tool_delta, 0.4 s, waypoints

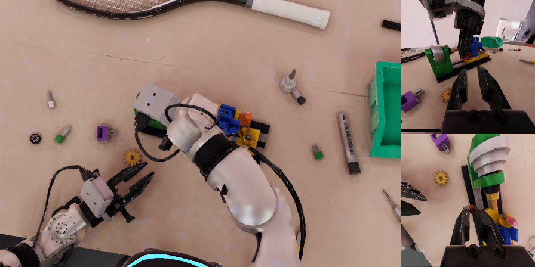R -43 871 255, -23 96 13, 49 0 87, 10. L -98 866 180, 79 -4 61, 61 -2 -79, 18. Camera 936, 0 96 28, 100 0 0

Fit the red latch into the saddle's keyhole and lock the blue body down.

R499498505501500500490 L500500500500500500501
